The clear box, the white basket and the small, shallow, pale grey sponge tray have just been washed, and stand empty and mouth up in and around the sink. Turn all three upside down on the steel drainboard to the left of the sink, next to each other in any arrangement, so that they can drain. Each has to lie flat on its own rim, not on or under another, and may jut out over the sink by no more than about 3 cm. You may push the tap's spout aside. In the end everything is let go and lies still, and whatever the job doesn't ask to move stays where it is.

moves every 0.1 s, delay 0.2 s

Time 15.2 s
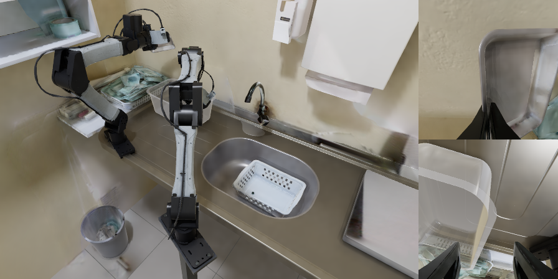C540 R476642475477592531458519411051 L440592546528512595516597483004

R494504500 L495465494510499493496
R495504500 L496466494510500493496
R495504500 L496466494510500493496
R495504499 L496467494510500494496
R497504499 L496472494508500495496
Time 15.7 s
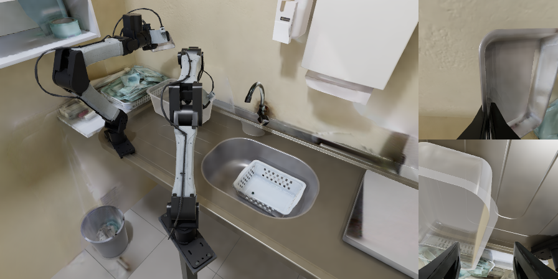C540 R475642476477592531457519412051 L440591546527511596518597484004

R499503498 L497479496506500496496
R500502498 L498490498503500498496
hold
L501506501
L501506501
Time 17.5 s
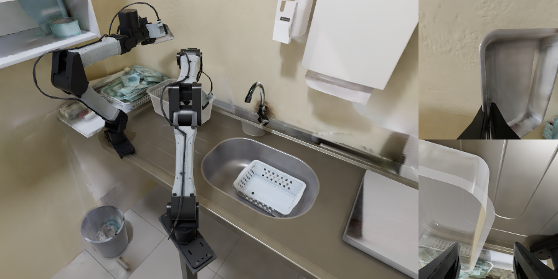C540 R474643476476592530457517411051 L439583545528501596523597492004

hold
R500513504
R500523507
R500522508
R498517512
R497513515504501500500
R497516514503501500500
R496517512
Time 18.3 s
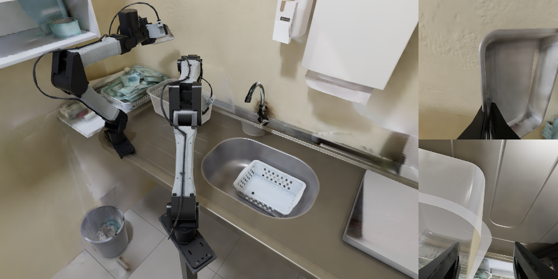C540 R474651476476593528457515411051 L439583545528501596523597492004

R496519510501500499490
R497518508500500499490
R497516508500500500494
R498515507
R498513506
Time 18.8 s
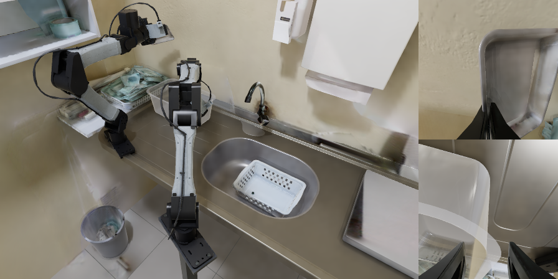C540 R473655479476593529457517411041 L439583545528502596523597492004

R498511506500500499484
R498510505500500499484
R498510504500500499481
R499507505501500499489
R500506504501500499489
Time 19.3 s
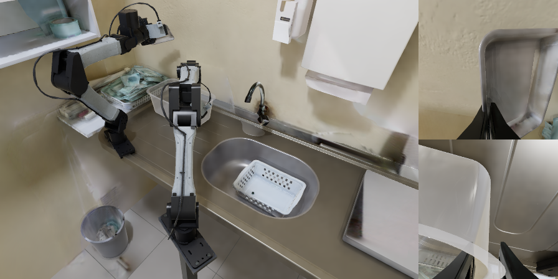C540 R472658480476593529457517411023 L439583545528502596523597492004

R500506503500500499494
R500506502500499499487
R499507500499498499491
R499507500499499499494
R499506500499499499494
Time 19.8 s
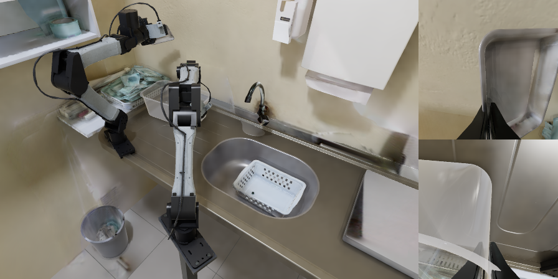C540 R472658481476592531455518412007 L439583545528502596523597492004

R499506500499499499494
R500506500
R500506500
R499506500
R500506500
R500506500
R500506500
R500506500
R500506500
R502493497
R504480494
R510468486501498496494
R516456480504497492494
R519451477507495486494
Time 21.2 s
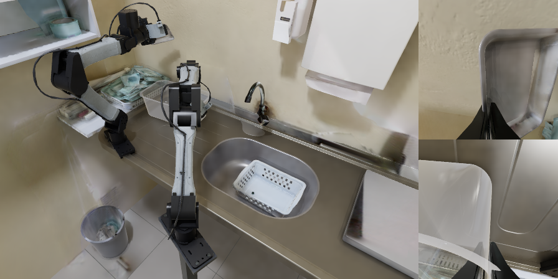C540 R472658482476592530456518412007 L439583545528502596523597492004

R521445476511493480494
R522443481515493476494
R521443487518492474494
R521445494521492473494
R522448498522493473494
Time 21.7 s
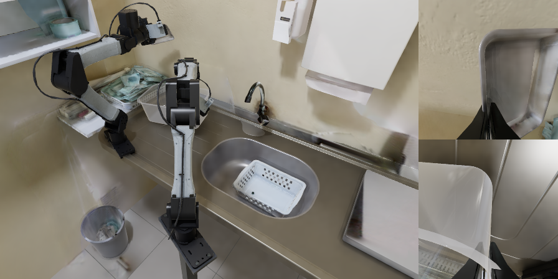C540 R476652472487595529468523408007 L439583545528502596523597492004

R523450499522494472494
R524451499522494471494
R525452498522495471494
R526453497522495470494
R527454495521496469494
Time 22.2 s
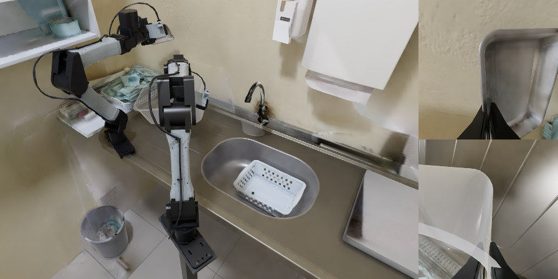C540 R477645469505590543490544411007 L439583545528502596523597492004

R528455495521496469494
R529456494520496468494
R531457493519496468494
R533457494518497467494
R534458494517497466494
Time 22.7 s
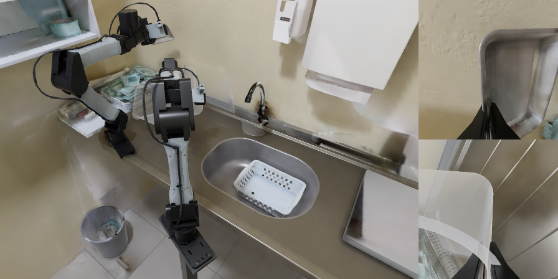C540 R478639466518577562515560421007 L439583545528502596523597492004

R535459495516498465494
R536460495515499465494
R537460495514500465494
R538461494513501465494
R540461494512502464494
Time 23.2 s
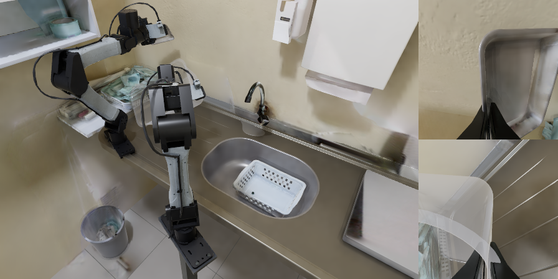C540 R480633466527557578544565437007 L439583545528502596523597492004

R541460494511502464494
R541459495510502465494
R541459496508502466494
R537458500507501467494
R532457504506500468494
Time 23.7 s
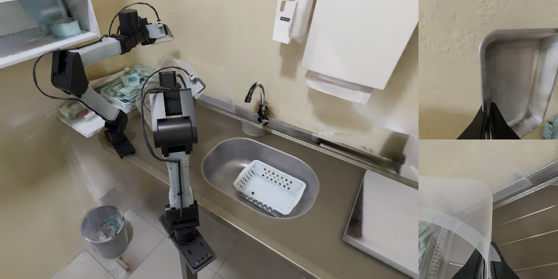C540 R485626468533536588570553452007 L439583545528502596523597492004

R526458510507499469494
R520460516508498470494
R515463522511498472494
R512466525511499471494
R513472524511502470494
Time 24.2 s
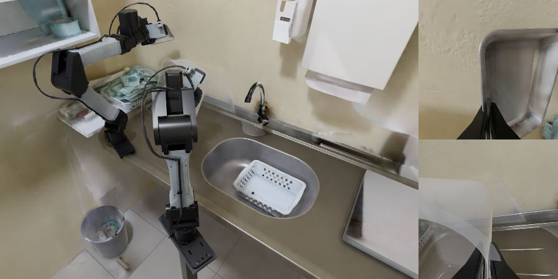C540 R490619472536521591588526459007 L439583545528502596523597492004

R514478522511505470494
R514487517512508470493
R514494512511510471494
R515496504508510478494
R516503498502510485494
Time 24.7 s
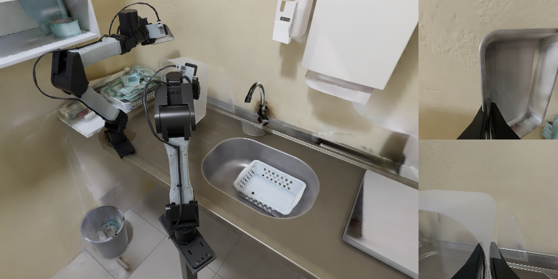C540 R488614483535496593594502465008 L439583545528502596523597492004

R515508496497508489494
R514512496495507491494
R513516496494506491494
R513518497493506492494
R513521497492506493494
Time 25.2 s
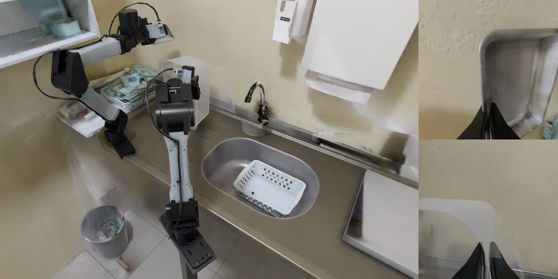C540 R489613484538483591592498461007 L439583545528502596523597492004

R512524498491506493494
R512525498491505494494
R512525499490505494494
R512525499489505495494
R512525500489505495494
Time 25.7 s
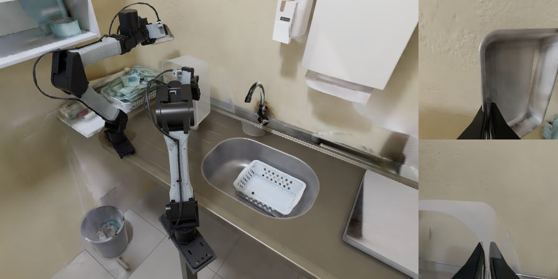C540 R489613484539479590592497460007 L439583545528502596523597492004

R512525500488505495494
R512525500488505495494
R512525500488505495494
R512525500488505495494
R512524499489505495494
R509507499496503496494
R507490499502501497494
R507481501503501498494
R507473502504500498494
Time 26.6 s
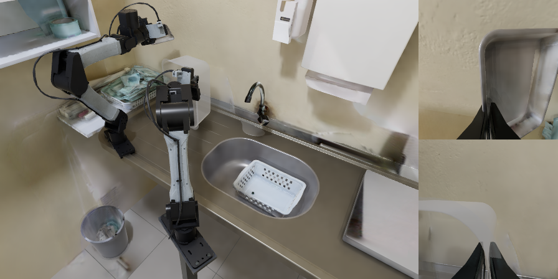C540 R489613483539478590591497460007 L439583545528502596523597492004

R518472510504500498494
R530471517504500498494
R540474521505501498494
R542477521506500499494
R530478513506499499494
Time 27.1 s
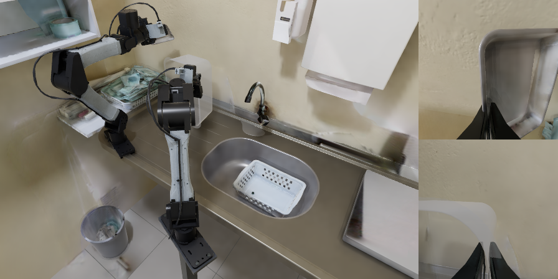C540 R493612487539479590591495460007 L439583545528502596523597492004

R521483510506498499494
R515487508506497498494
R513488507506498498494
R511492505505498498494
R509495503504499498494
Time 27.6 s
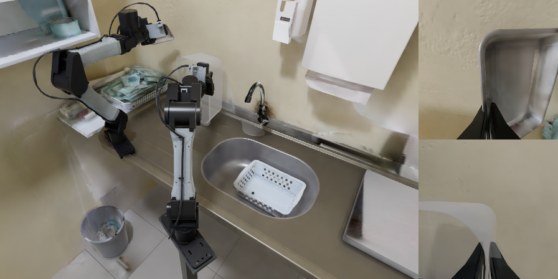C540 R504613493540478589591497458007 L439583545528502596523597492004

R508498502503499498494
R508501502502499498494
R508501502
R508504502
R508507502498499499494
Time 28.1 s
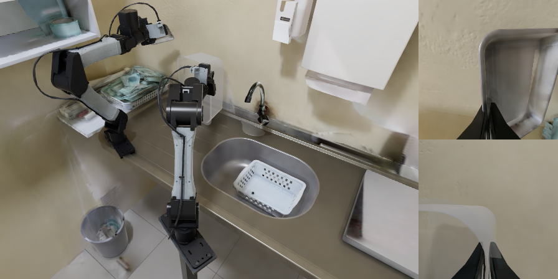C540 R505613494540474588591498458007 L439583545528502596523597492004

R509510503497499499494
R509512503496499500494
R509511503496499500494
R508511503496500500494
R509511503496500500494
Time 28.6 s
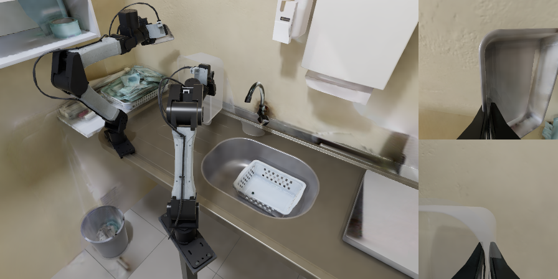C540 R505613494539473588591498459007 L439583545528502596523597492004

R509511503496500500494
R509511503496500500494
R509511503496500500494
R509511503496500500494
R508511503496500500494
R498511492495501500494
R487510482495503500494
R485509480495503500494
R483511474492504501494
R479514471490502501494
R477515469489501501494
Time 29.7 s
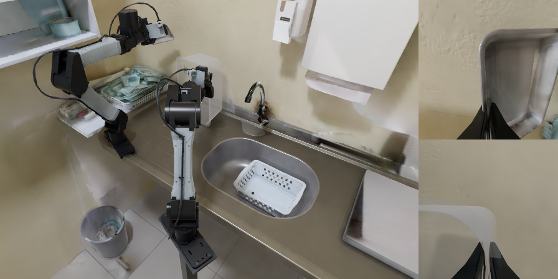C540 R502613489541471587590497457007 L439583545528502596523597492004

R476519468489501501494
R476522469488502501494
R476526471488501500494
R475532471486502500494
R475539471485502500494
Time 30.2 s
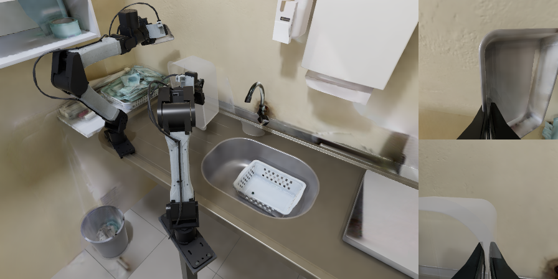C540 R493613476543474587589495454007 L439583545528502596523597492004

R480541476484502500494
R483546479484503501493
R487551481484503501494
R491550486483503502493
R497552493483504502494
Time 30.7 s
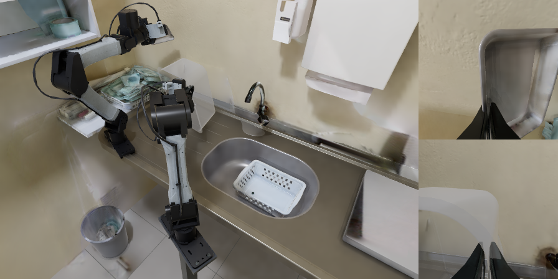C540 R484615465543474587588491454007 L439583545528502596523597492004

R503554500483504503493
R509553508483504503493
R513552513483504503494
R516552517483503504494
R514552515482502504494
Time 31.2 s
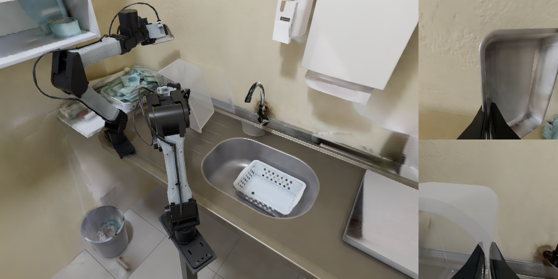C540 R481617463543473586588490453007 L439583545528502596523597492004

R515552514482502504494
R516551514482502504494
R517551515482502504494
R518551515482502504494
R517550515482502504494
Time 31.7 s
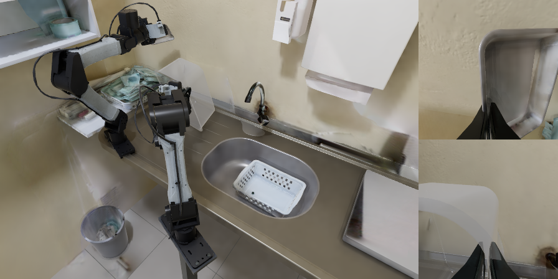C540 R482616466543473586588490453007 L439583545528502596523597492004

R516550514482502503494
R515551512482503503494
R513551509482502503494
R513551508482503503494
R513551507482503504494
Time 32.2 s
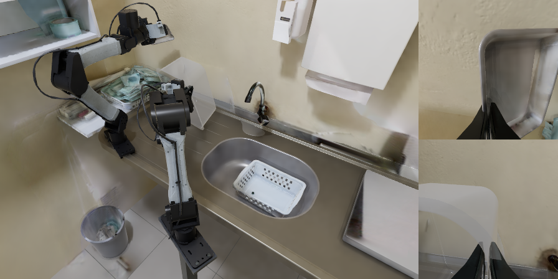C540 R484616468543473586588490453007 L439583545528502596523597492004

R513550507482503504494
R513551507482503504494
R513551507482503503494
R513550507482503503494
R504551495480502505494
R495551483478501507494
R492551479478501508494
R488551473478503508493
R487551472479505507493
R491548475482506507494
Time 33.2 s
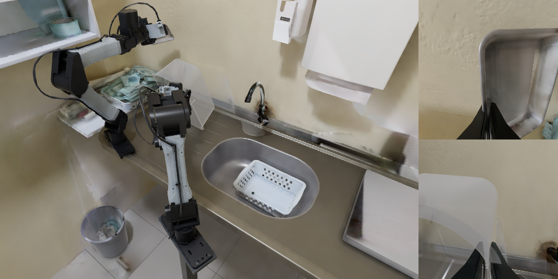C540 R481619463541479588589489456007 L439583545528502596523597492004

R492547474483506506494
R492544475485505506494
R497534478488505506494
R500522484492505506494
R506523493492505506494
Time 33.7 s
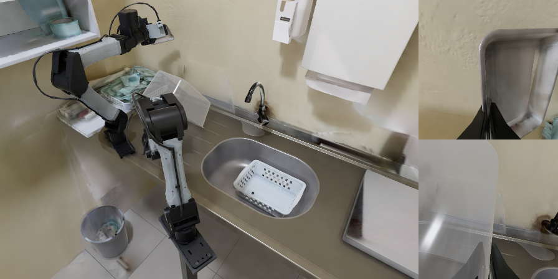C540 R474630454544494590588484456007 L439583545528502596523597492004

R511524501492504505494
R518522511494503504494
R523521520496502502494
R528518528498501501494
R529514529
